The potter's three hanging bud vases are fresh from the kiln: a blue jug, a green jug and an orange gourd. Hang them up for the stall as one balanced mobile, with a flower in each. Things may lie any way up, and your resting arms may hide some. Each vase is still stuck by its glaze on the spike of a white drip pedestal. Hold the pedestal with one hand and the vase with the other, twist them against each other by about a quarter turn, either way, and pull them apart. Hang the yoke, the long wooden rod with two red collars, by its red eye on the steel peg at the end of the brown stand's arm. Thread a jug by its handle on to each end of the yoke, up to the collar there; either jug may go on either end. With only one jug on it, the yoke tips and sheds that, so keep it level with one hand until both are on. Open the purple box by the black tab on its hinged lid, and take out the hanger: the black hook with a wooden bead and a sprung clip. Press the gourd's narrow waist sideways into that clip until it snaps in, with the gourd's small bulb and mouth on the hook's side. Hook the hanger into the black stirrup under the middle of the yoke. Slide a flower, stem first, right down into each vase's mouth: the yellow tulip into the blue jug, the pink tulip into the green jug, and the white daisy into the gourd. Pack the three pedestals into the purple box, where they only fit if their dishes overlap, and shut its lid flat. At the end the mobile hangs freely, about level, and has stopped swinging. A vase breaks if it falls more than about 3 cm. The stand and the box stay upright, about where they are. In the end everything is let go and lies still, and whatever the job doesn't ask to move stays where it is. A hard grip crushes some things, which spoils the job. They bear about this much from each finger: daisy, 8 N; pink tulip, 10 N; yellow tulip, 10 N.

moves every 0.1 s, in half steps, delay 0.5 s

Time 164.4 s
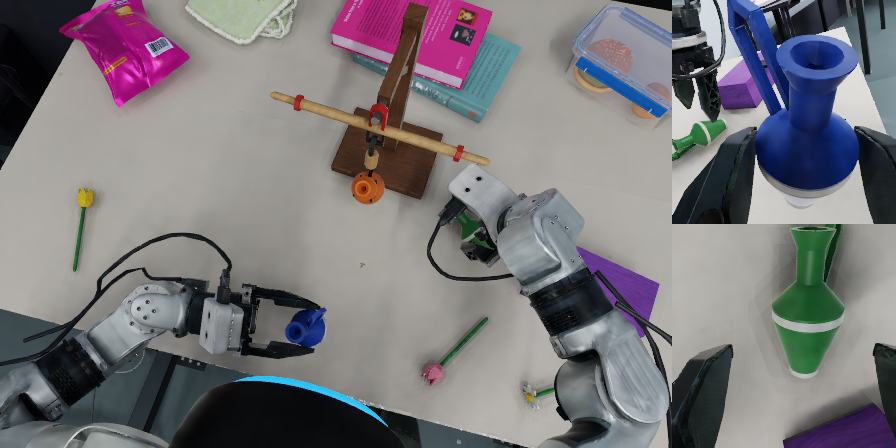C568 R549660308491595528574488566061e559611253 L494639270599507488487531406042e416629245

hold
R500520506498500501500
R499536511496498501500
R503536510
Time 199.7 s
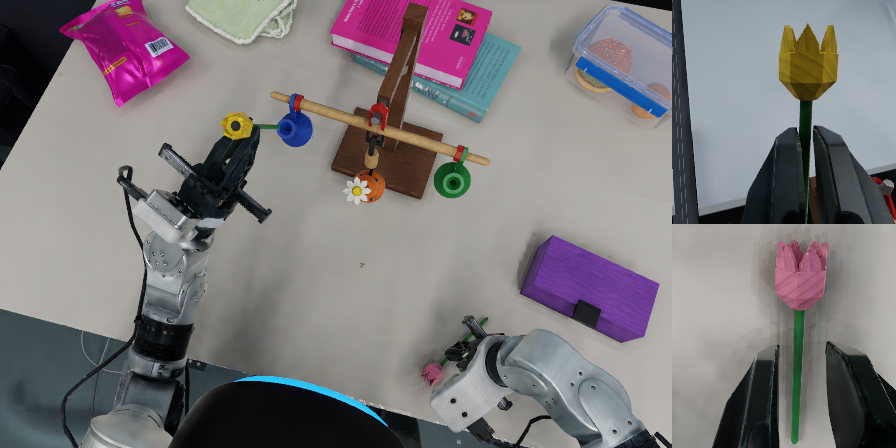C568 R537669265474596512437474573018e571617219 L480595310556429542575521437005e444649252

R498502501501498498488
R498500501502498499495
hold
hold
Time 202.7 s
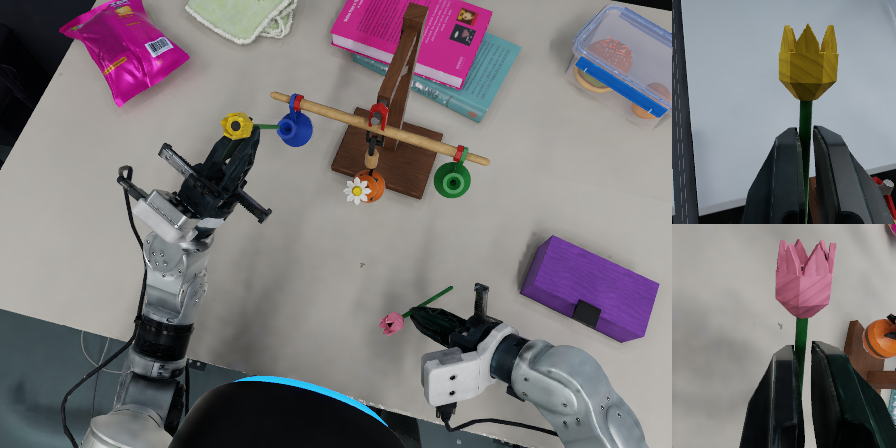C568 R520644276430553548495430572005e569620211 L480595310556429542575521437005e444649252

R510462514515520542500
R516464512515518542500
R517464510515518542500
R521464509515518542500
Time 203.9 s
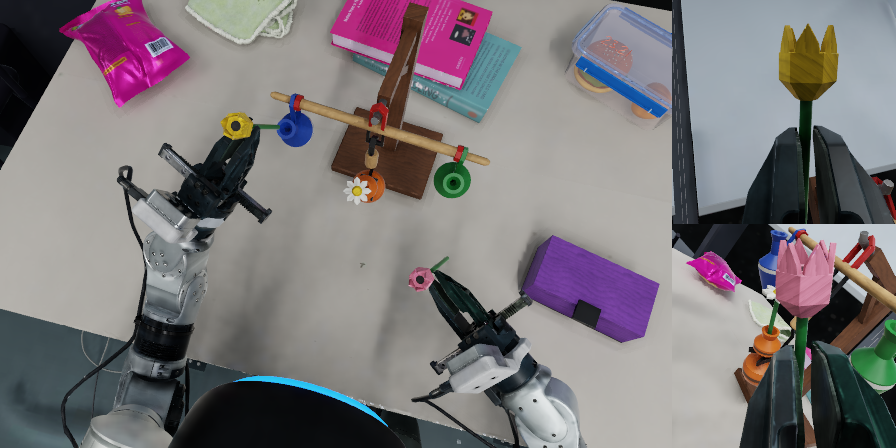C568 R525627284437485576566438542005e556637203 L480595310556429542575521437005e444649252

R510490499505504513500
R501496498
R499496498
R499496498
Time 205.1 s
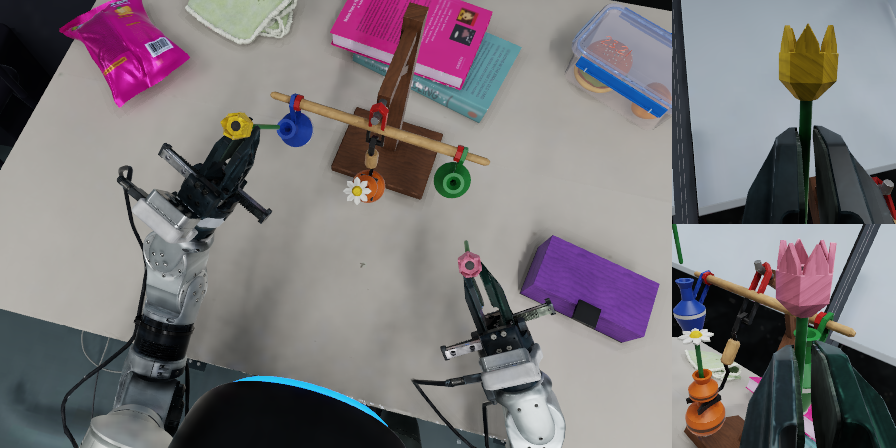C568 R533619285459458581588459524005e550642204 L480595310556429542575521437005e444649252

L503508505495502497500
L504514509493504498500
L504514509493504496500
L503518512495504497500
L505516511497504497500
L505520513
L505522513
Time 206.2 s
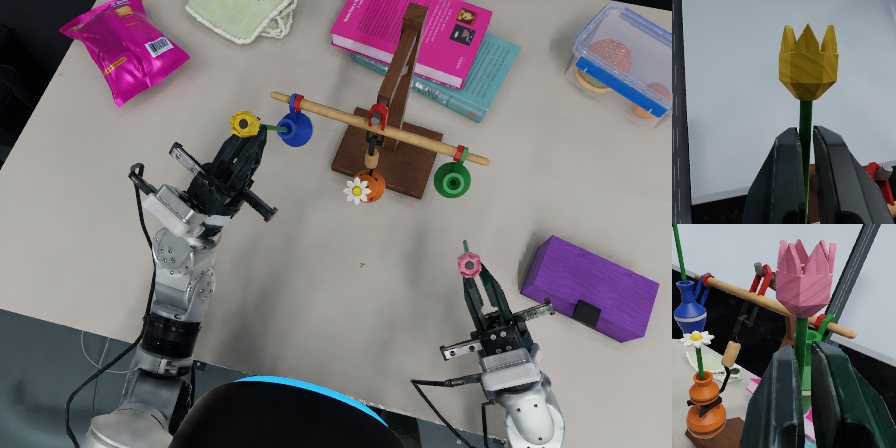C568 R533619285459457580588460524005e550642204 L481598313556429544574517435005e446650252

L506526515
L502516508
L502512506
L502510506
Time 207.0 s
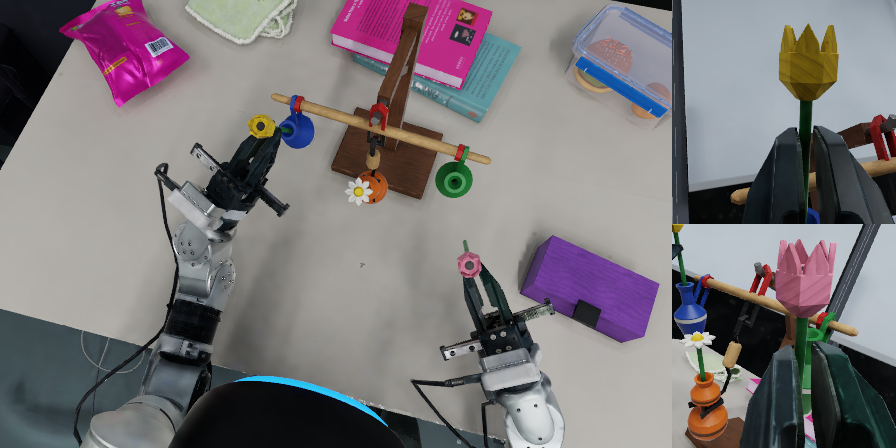C568 R533619285459457580588460524005e550642204 L483607318556430544573517434005e451649255

L501504504
hold
hold
hold
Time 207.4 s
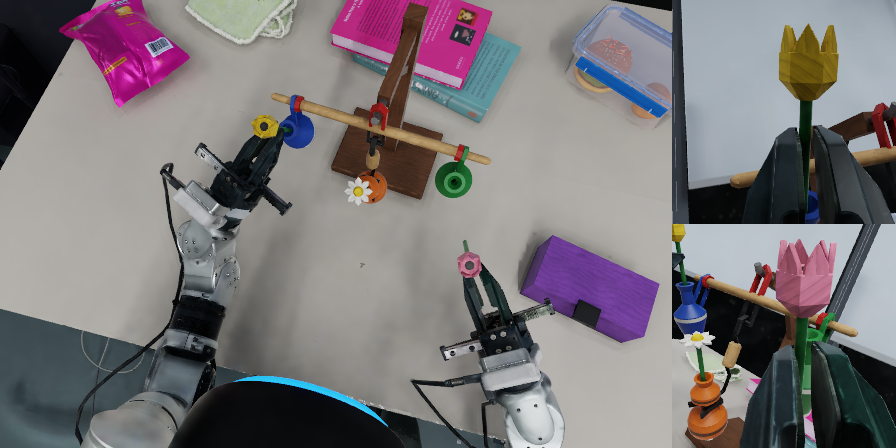C568 R533619285459457580588460524005e550642204 L484610319556429544573517434005e452649257

hold
hold
hold
hold
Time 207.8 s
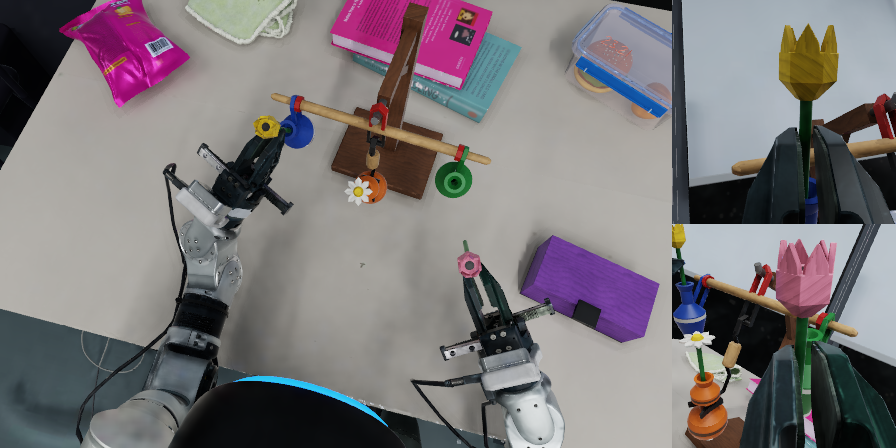C568 R533619285459457580588460524005e550642204 L484611320556430544573517434005e453649257

hold
R497472503 L500500500500500500523
R491442506498498501500 L500500500500500500523
R489430507 L500500500500500500513
R487424512
R485422514498498501500
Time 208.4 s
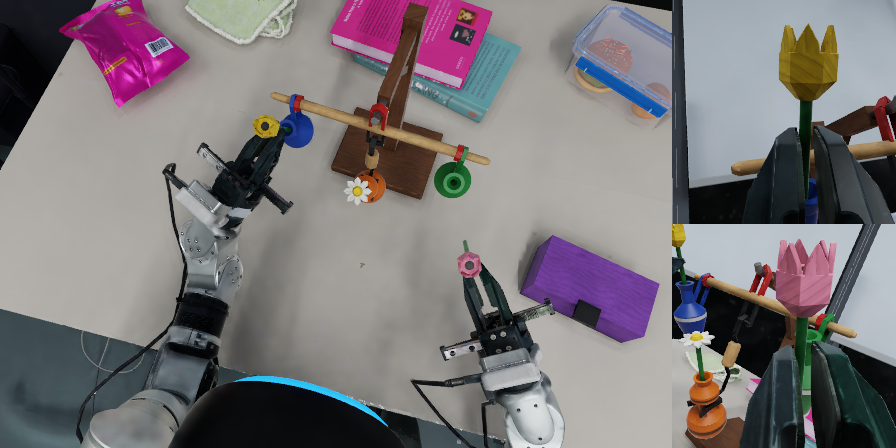C568 R533619285459457580588460524005e550642204 L484610320555429544573516434005e453649257

R485430512
R480440518
R476442527496498499500
R480470532 L486516487
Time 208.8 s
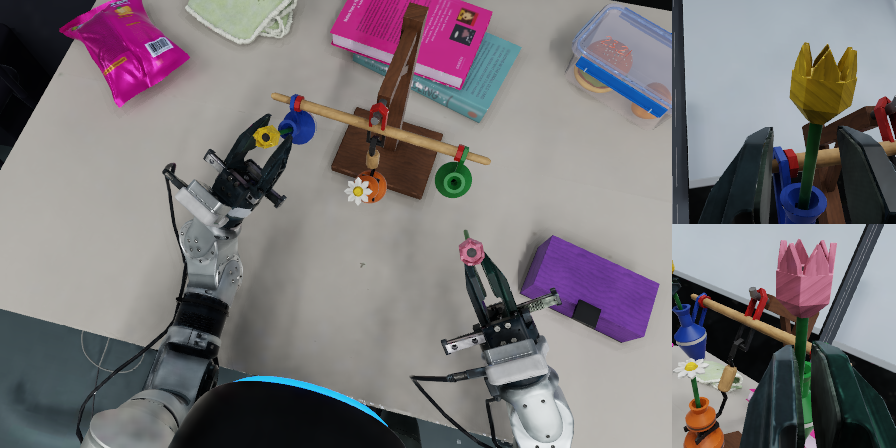C568 R531610286458458580588461525005e553640205 L484610320555429544573516434027e453649257

R486502533494498500500 L473534474499500502500
R498514523 L466532465498498507500
R504508514 L467518461501496510500
R503502505 L478496454501496518513
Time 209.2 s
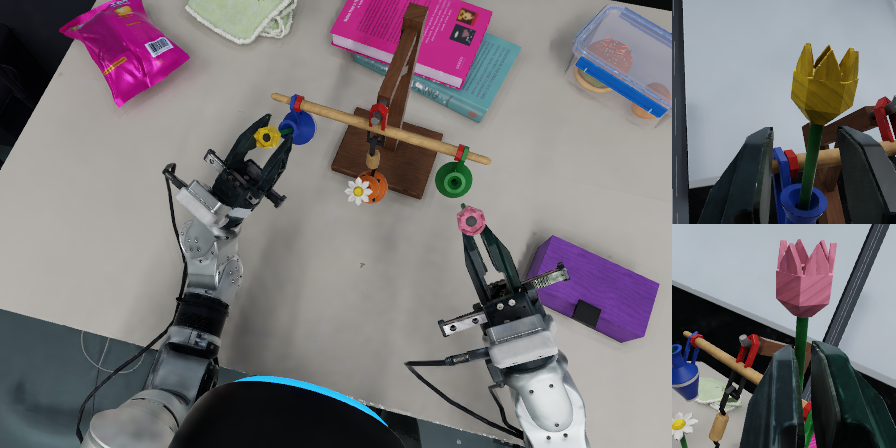C568 R527597289457458580588461527005e559637211 L484610320555429544573516434027e453649257

R503498503 L485484450496494526513
R505496503 L496484447496494532507
R505496503 L504490451497496530500
R505496503 L503496464498496523500
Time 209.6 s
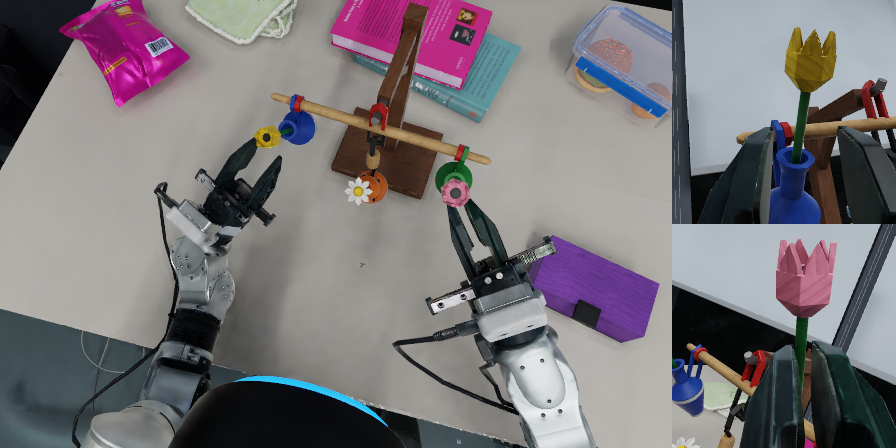C568 R524596293455460580588463531005e560636217 L480616315557431545573517434027e450650252

R502496501 L499502473497494519500
L497508480498494517500
Re508490500 L495510483498494515500
Re510490497 L495510487499496513500
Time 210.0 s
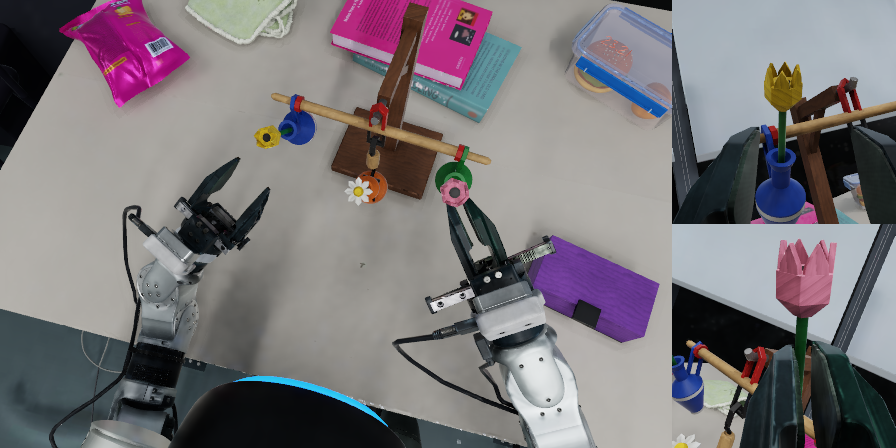C568 R524596293455460580588463531005e560636217 L477615307565441549572526436040e441650242

L495510487499496513500
L493512487499496513500
L493512487497494513500
L494508491498494509500
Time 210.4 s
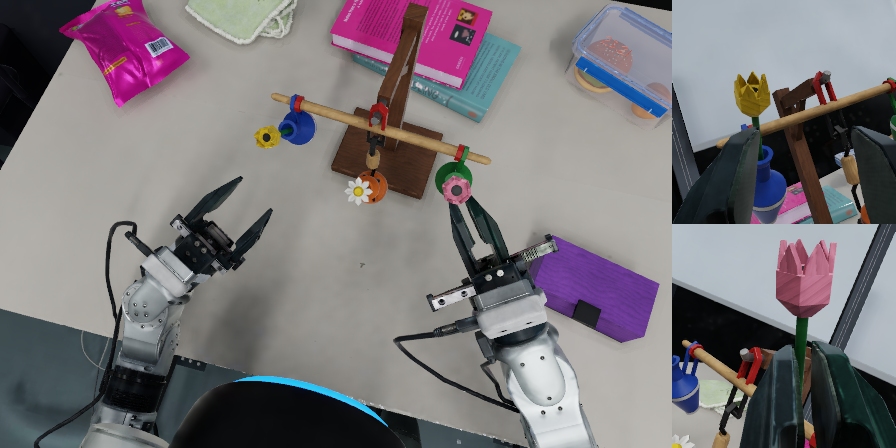C568 R525596293456460580588462529005e560636218 L478615301570449551570532436040e436649236

L495504497500496506500
L494504502
L494506502
L494506502
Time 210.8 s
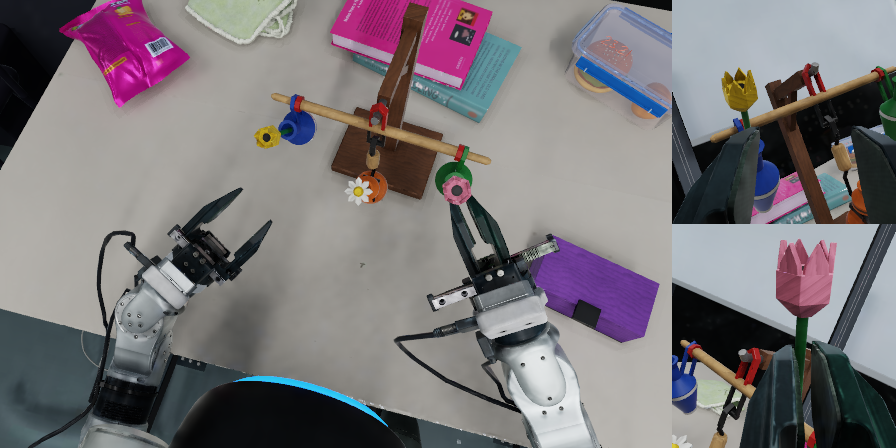C568 R525596293456460580587461529005e561635218 L478617299572454552568536436040e435648233

L494506502
L494504502
L496502501
hold
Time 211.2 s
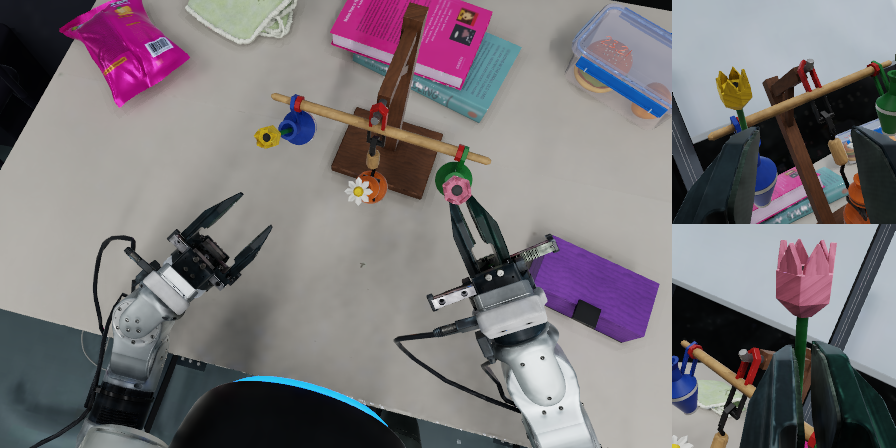C568 R525596293456460580588462529005e561635218 L478617298573455552568538437040e434648231

hold
hold
hold
R502504501502502501500
R504508501503504503500
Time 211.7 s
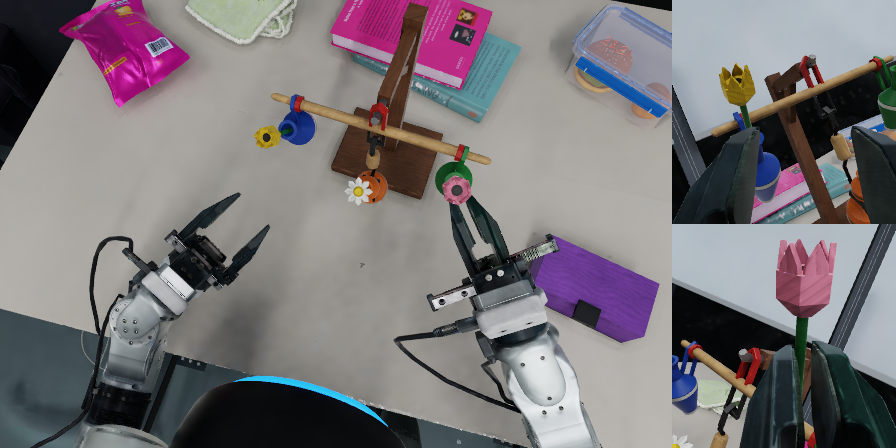C568 R525596293456460580588461529005e561635218 L478618298573456553568538438040e434648231

R507510502503504505500
R507514504503504505500
R506516507
R504520507
R504524509
R505526511500502500500
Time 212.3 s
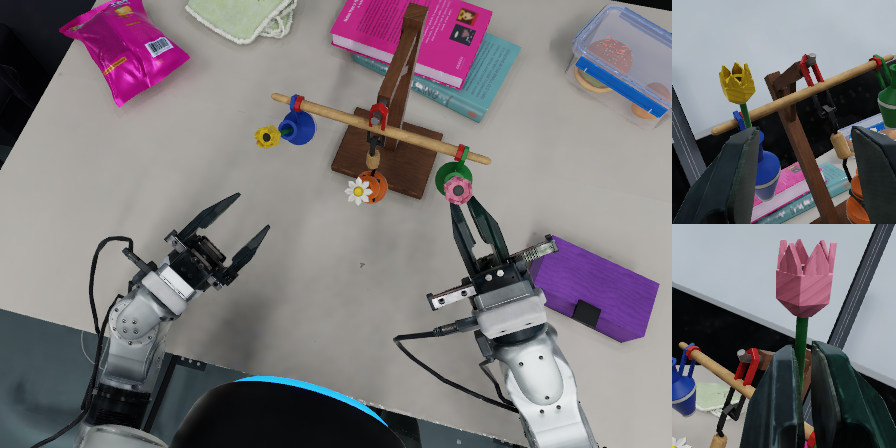C568 R525596293457458580588463528005e561636217 L478618298573457553568538438040e434648231

R506530515
R505534517
R505534517
R502530516
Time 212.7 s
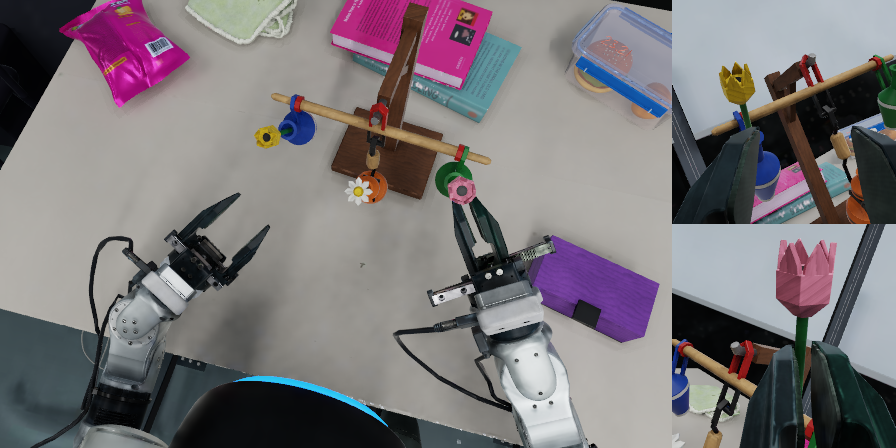C568 R526599295459456580590464526005e559638217 L478618298573457553568538438040e434648231

R502524514
R500514506
R499512504
R497510505
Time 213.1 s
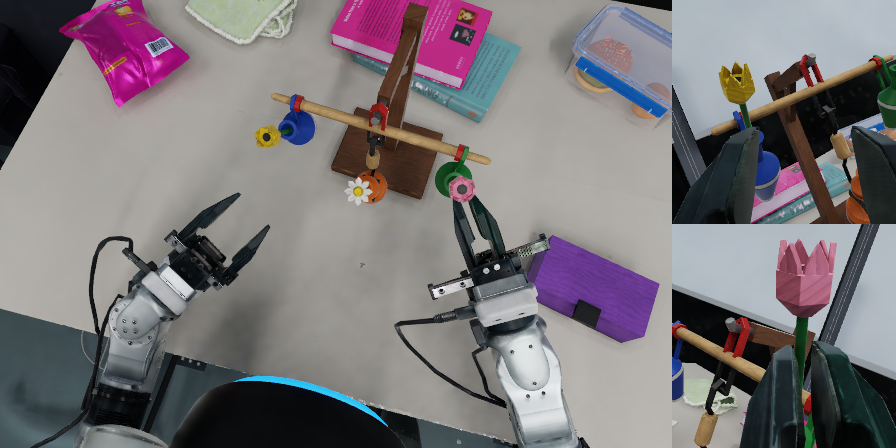C568 R528604298460456581590465525005e557639218 L478618298573457553568538438040e434648231

R498514507
R498514507
R498514507
R497510505
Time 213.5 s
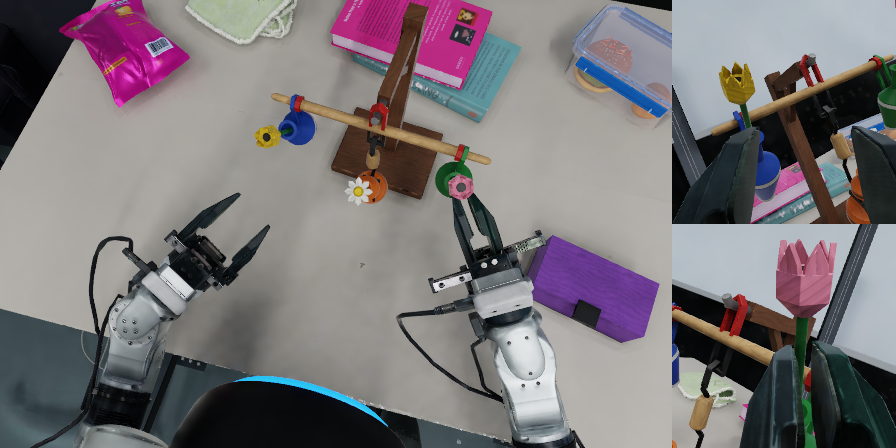C568 R529608300460456581590465525005e555641219 L478618298573457553568538438040e434648231

R497504503
R496500499
R494498500
R493498498
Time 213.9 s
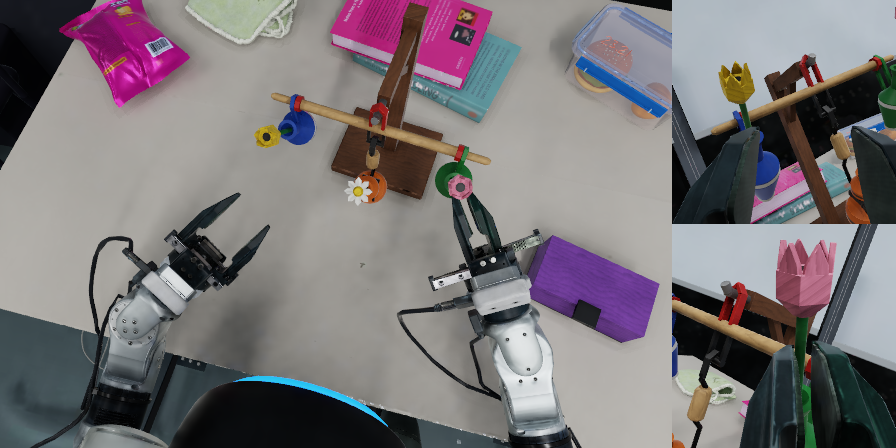C568 R530611301460456581590465525005e554641220 L478618298573457553568538438040e434648231

R493498498
R496498499
hold
hold
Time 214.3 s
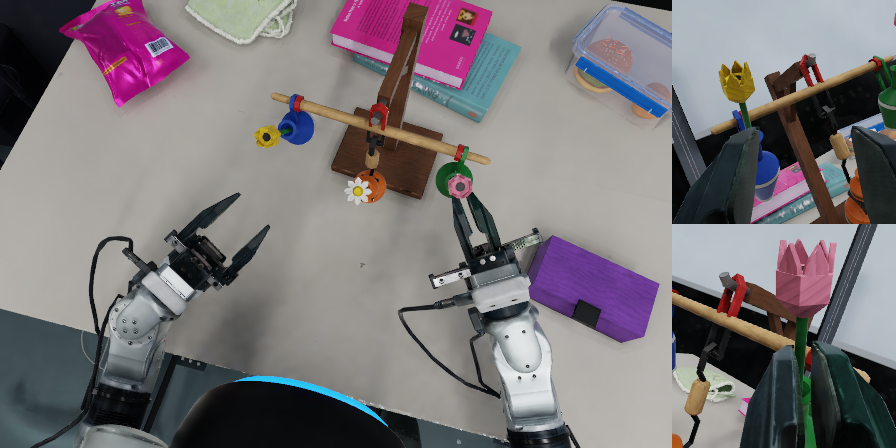C568 R530612302460456581590464525005e554642221 L478618298573457553568538438040e434648231

hold
hold
R500500500500500500523
R500500500500500500523
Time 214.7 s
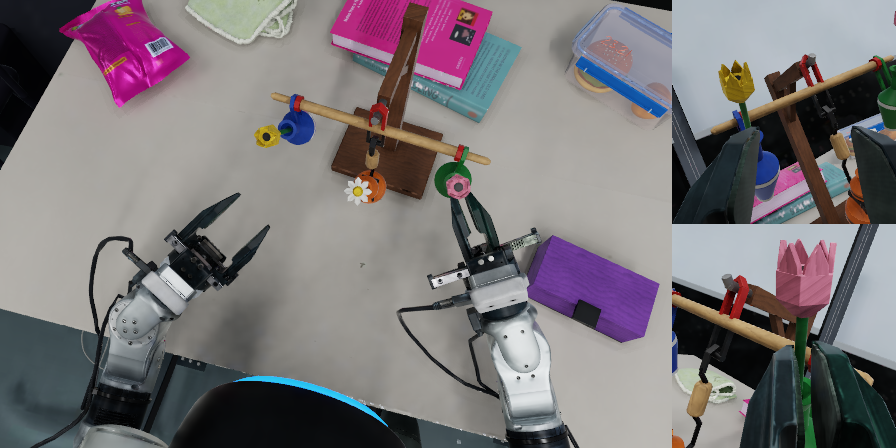C568 R529612302460456580590464525005e554642221 L478618298573457553568538438040e434648231

R500500500500500500513
hold
hold
hold
hold
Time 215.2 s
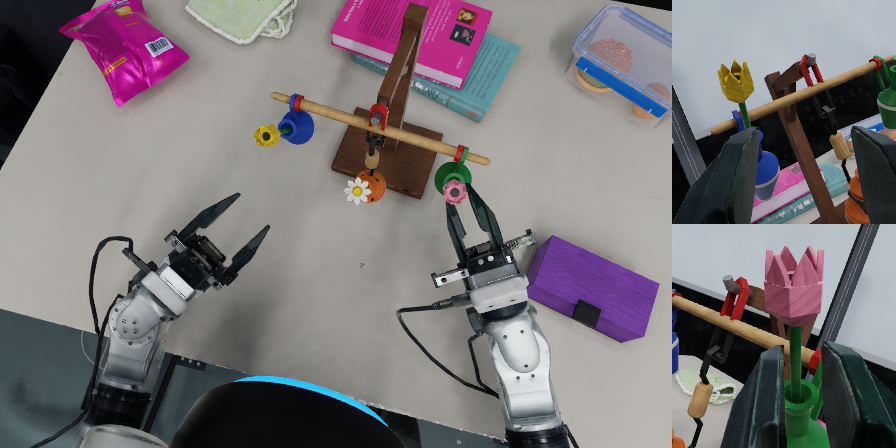C568 R529611302460456580590464525020e554642221 L478618298573457553568538438040e434648231

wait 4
R509510479
R520522459
R529522445
R531512446
R526504456
R523498463504500501513
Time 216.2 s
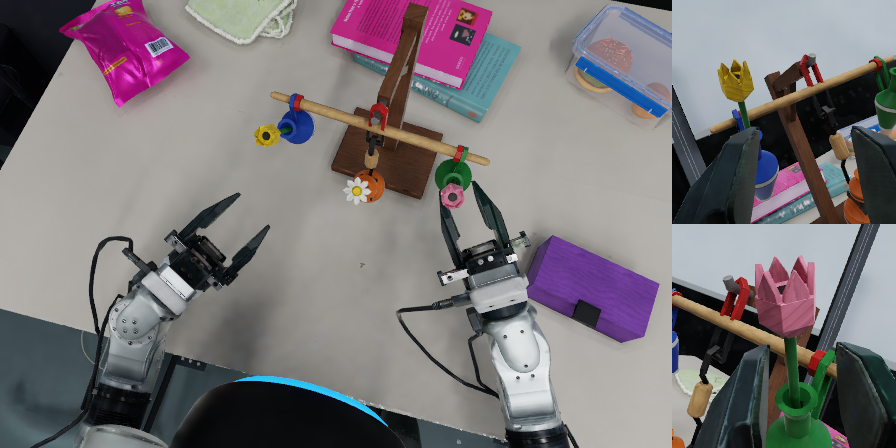C568 R529612301460456580590464526027e554642220 L478618298573457553568538438040e434648231

R520498468502500501513
R520498472501500502507
R519498476
R516498481
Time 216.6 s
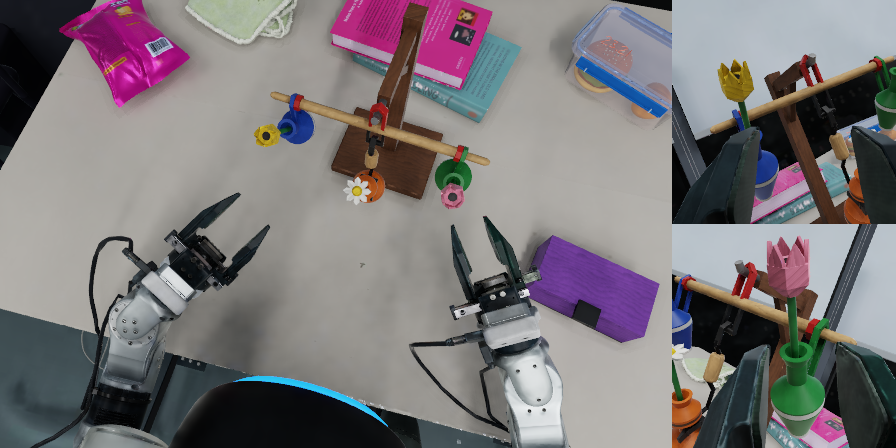C568 R533616293459457581590464526027e554641212 L478618298573457553568538438040e434648231

R514500482
R514500484
R514500484
R515500486
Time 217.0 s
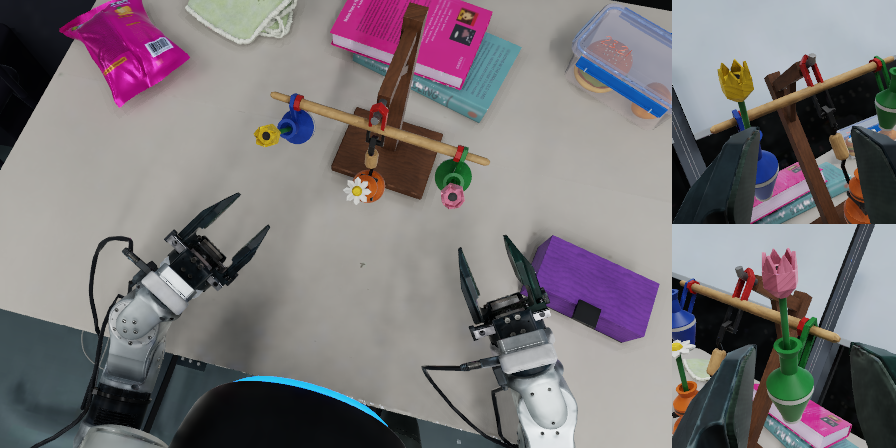C568 R536616288459456580590464526039e554640207 L478618298573457553568538438040e434648231

R512502489
R509502494
R506502498
R506504498
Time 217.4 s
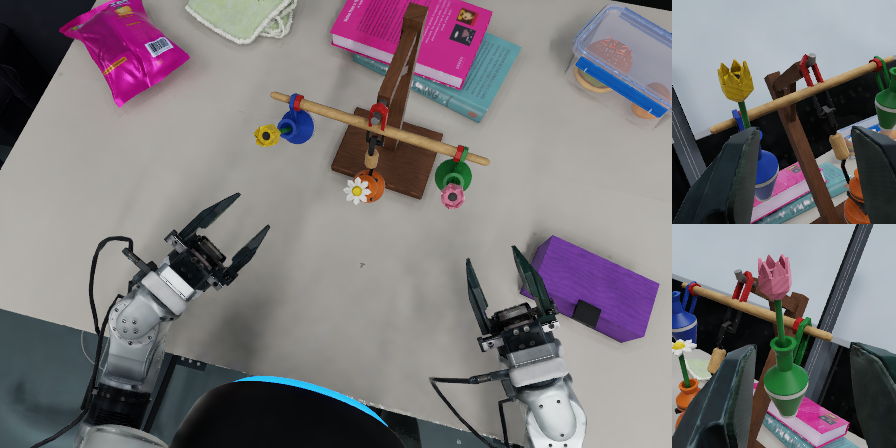C568 R537616285459456580590464526039e555639204 L478618298573457553568538438040e434648231

R506504498
R506504498
R506502498
R506500498
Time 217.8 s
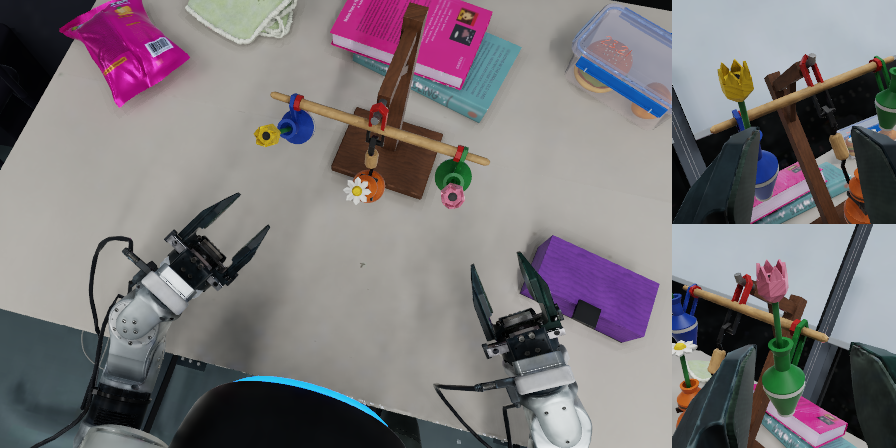C568 R538616284459455579590464526039e555638203 L478618298573457553568538438040e434648231

R504500499
hold
hold
hold
hold
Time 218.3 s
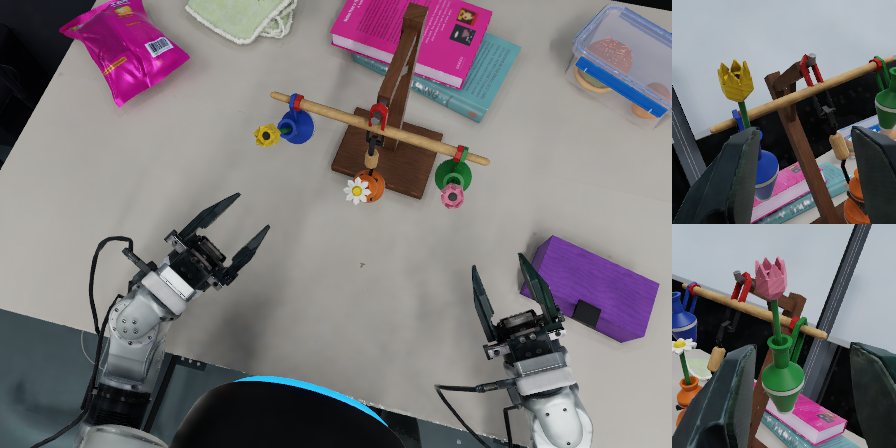C568 R539616284459456580590464526039e555638203 L478618298573457553568538438040e434648231

hold
hold
hold
hold
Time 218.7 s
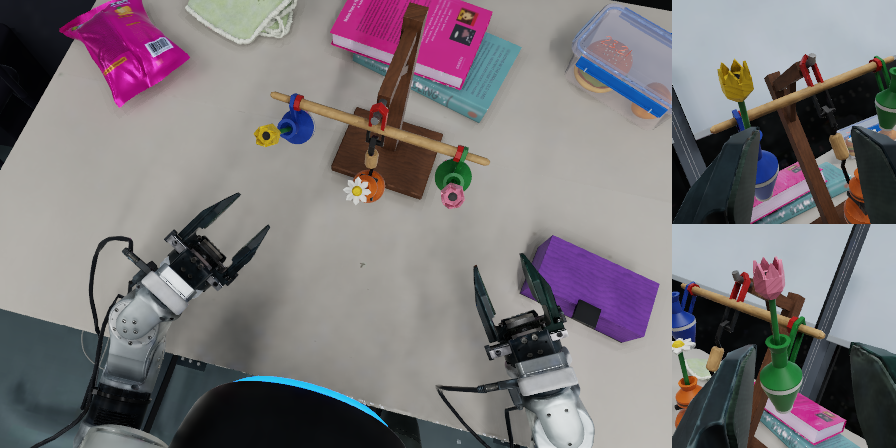C568 R539616283459456580590464526039e555638203 L478618298573457553568538438040e434648231

hold
hold
hold
hold
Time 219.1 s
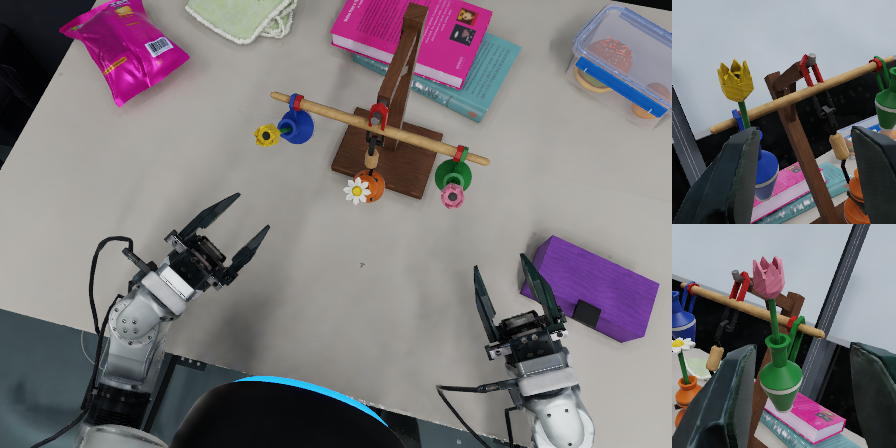C568 R539616283460456580590464526039e555638203 L478618298573457553568538438040e434648231

hold
hold
hold
hold
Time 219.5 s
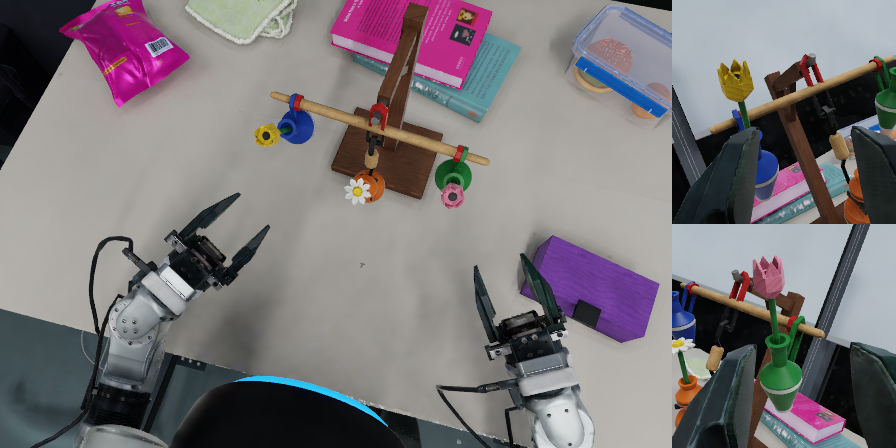C568 R539616283460456580590464526039e555638203 L478618298573457553568538438040e434648231

done
